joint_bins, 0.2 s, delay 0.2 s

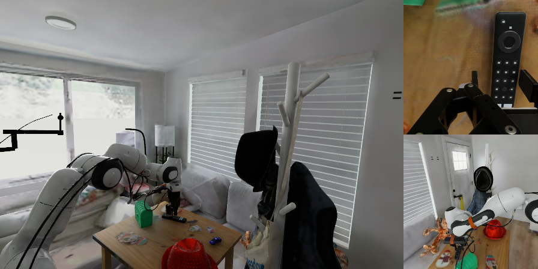R joints 6 25 7 -93 -5 117 81, 649 122 25, -3 -1 -100, 92 40 -3, 55. Camera -38 -744 647, 72 69 -12, 69 -72 3

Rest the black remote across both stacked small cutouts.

128 128 128 128 128 128 128 159
